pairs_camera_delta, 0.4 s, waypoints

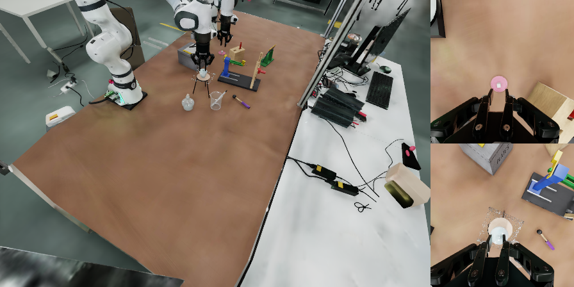R -77 -455 1161, -7 57 82, 100 -2 10, 30. L 67 -807 1559, -7 58 81, 90 39 -20, 33. Camera 876, 7 -58 -81

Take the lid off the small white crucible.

R: position x=+3 y=+2 z=+7 rotation rx=-0.5 ry=+0.2 rz=-0.2 grip=-1 | L: position x=+0 y=-1 z=-1 rotation rx=+0.0 ry=+0.2 rz=-0.1 grip=+1
